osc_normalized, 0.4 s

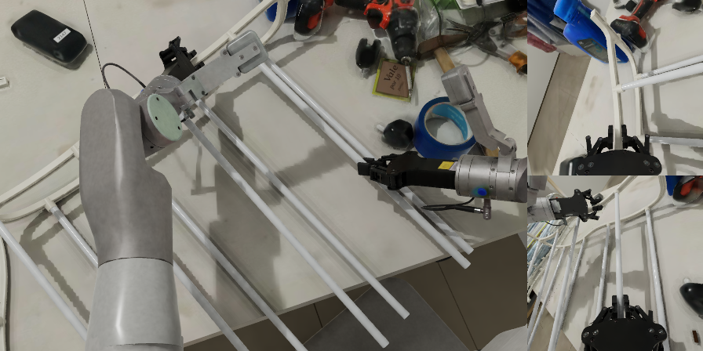R 334 -132 78, 76 43 -49, 14 -84 -52, 11. L 635 -34 108, 52 -62 -59, -77 -4 -64, 14. Camera 191 195 800, 30 -25 -92, -64 -76 0

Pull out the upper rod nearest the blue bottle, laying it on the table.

[-0.078, 0.001, -0.019, 0.000, 0.008, 0.004, 1.00, 0.006, 0.008, 0.000, 0.000, 0.003, 0.004, 1.00]
